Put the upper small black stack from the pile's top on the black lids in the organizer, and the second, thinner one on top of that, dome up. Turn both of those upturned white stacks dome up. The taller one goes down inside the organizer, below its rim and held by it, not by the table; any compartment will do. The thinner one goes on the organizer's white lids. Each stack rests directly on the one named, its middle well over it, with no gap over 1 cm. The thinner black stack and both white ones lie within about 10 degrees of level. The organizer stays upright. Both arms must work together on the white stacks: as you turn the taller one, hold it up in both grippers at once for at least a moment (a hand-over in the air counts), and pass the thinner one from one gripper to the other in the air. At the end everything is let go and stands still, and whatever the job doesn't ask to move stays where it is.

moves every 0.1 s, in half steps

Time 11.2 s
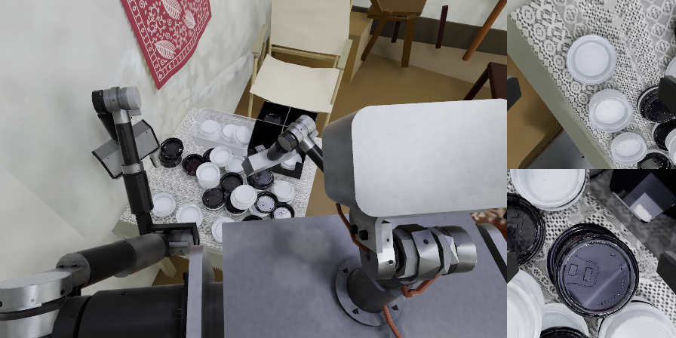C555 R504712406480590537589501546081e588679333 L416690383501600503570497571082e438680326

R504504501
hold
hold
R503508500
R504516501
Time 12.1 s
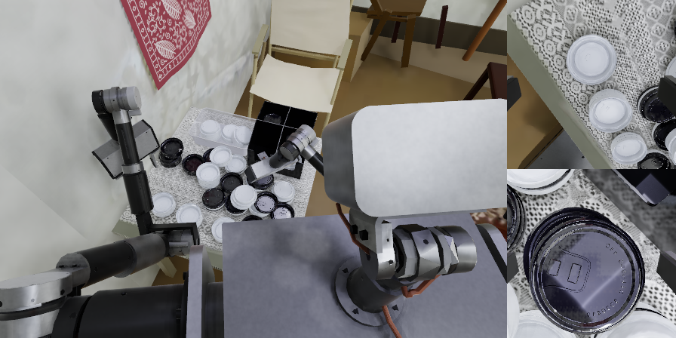C555 R506721406479590538588500547081e594682333 L416690383501600503570497571082e438680326

R507536495
R504524495
R503512497500500500495
R501502498500500500495e508496509
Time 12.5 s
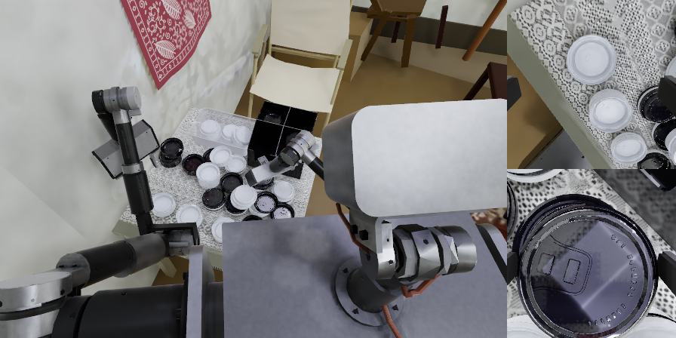C555 R506725405479590538588501547079e595683332 L416690383501600503570497571082e438680326

R500500500500500500491e506496511
R502500504500500500495
R500500500500500500495
R500500500500500500495
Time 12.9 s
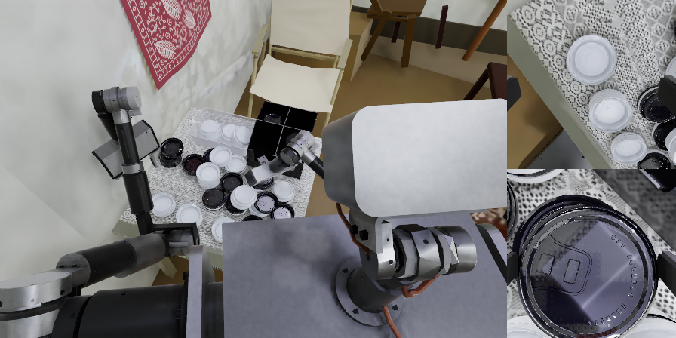C555 R506725405479590539588501547079e596683333 L416690383501600503570497571082e439680326

R500500500500500500505
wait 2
R500490500 L512506495498498499500
R500482500 L522512490498496499500
R500454503 L544524477497490497500
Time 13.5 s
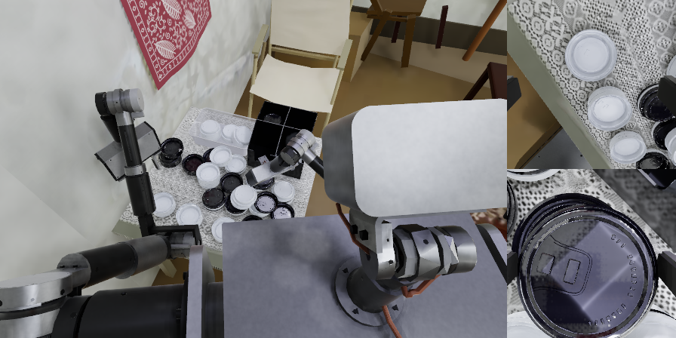C555 R507725405480590538588500547079e596683333 L417691382501600502569498572082e440681325

R500430506 L563534468495486496500
R506410527e496462553 L582546458494484495500e543530445
R511396545e497448567 L599552451492480493500e545534433
R522402575 L590556452494482495500
